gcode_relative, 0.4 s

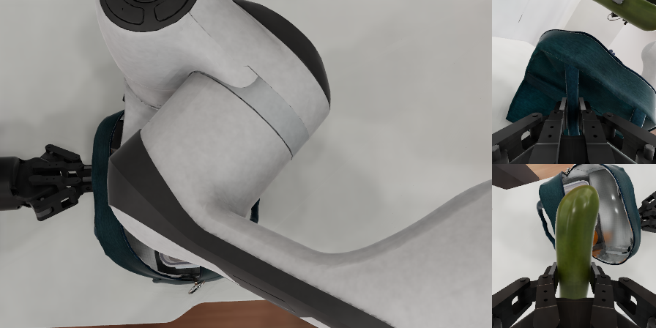R 356 23 295, 1 -2 -100, 25 97 -1, 35. L 338 175 108, 2 -100 -4, -83 -4 55, 12. Camera 142 -23 1010, 22 -1 -97, -5 -100 0

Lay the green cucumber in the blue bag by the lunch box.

T1 G91 G1 X-21.8 Y26.6 Z-19.4 A0.2 B0.0 C6.4 S0.3
T2 G91 G1 X0.0 Y0.0 Z0.0 A0.0 B0.0 C0.0 S0.0
